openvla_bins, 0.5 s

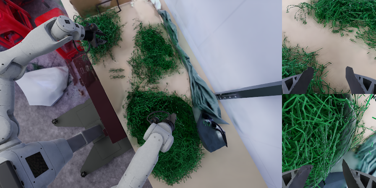R 164 153 802, 37 -6 93, 46 -86 -24, 42. L -218 -344 876, 58 -15 80, 36 93 -8, 44. Camera 1029, 0 -8 -100

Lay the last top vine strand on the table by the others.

135 127 150 127 128 125 154 128 128 128 128 128 128 138
